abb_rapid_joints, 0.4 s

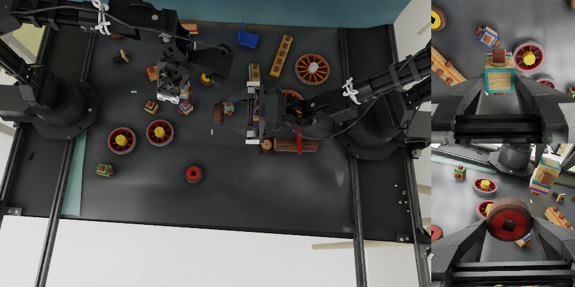R joints 12 -2 51 20 -39 -32, -47 -22 178, 1 98 -22, 95 5 30, 51. L joints 0 4 2 0 85 11, 5 87 213, 0 0 -100, -98 18 0, 30. Camera -307 -14 811, 27 1 -96, 7 -100 1
T_ROB_R: MoveAbsJ [11.7,-1.6,51.1,20.2,-38.6,-31.6], vmax, fine, tool0;
T_ROB_R: g_MoveTo 51.0;
T_ROB_L: MoveAbsJ [0.1,4.0,1.5,0.2,84.6,10.6], vmax, fine, tool0;
T_ROB_L: g_MoveTo 30.5;

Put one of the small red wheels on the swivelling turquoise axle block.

T_ROB_R: MoveAbsJ [8.1,8.8,48.5,21.0,-59.6,-33.7], vmax, fine, tool0;
T_ROB_R: g_MoveTo 9.5;
T_ROB_L: g_MoveTo 0.0;
